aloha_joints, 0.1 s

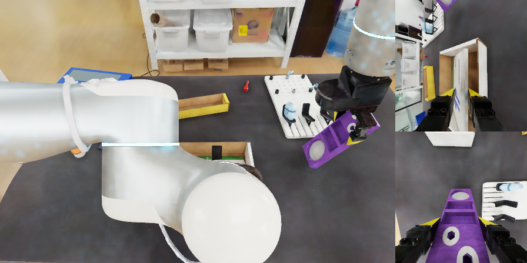R joints -17 -37 41 108 -69 0 -33, 578 -320 141, 1 -15 -99, 100 1 1, 70. L joints 9 -55 -41 117 113 12 1, 508 -1 68, 64 -2 -76, -76 3 -64, 24. Camera 173 35 595, 67 0 -75, -1 -100 -1
[0.151, -0.955, -0.719, 2.039, 1.968, 0.212, 0.015, 0.28, -0.302, -0.640, 0.721, 1.893, -1.202, 0.007, -0.580, 0.83]

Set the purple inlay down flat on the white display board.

[0.189, -0.959, -0.735, 1.966, 1.835, 0.218, 0.122, 0.31, -0.436, -0.601, 0.777, 1.909, -1.134, 0.156, -0.658, 0.68]
